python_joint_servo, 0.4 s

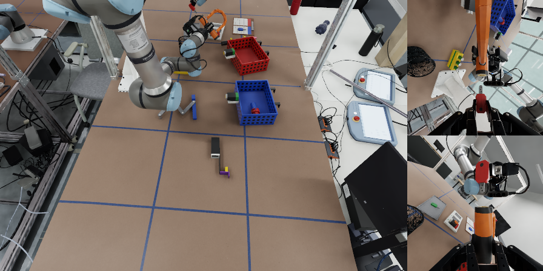R joints 16 -40 65 9 84 -40, 378 192 239, 32 94 -15, 63 -10 77, 35. L joints -48 -101 -102 -196 -150 -147, 278 238 336, -31 -85 -42, 46 -52 72, 25. Camera 416 -1124 1014, -3 58 -82, 100 6 1
right.servo_j([0.279, -0.702, 1.134, 0.158, 1.474, -0.692])
right.gripper.move(0.035)
left.servo_j([-0.829, -1.759, -1.786, -3.421, -2.610, -2.562])
left.gripper.move(0.025)

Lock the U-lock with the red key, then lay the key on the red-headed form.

right.servo_j([0.279, -0.703, 1.136, 0.158, 1.473, -0.688])
right.gripper.move(0.000)
left.servo_j([-0.840, -1.787, -1.765, -3.388, -2.639, -2.523])
left.gripper.move(0.000)
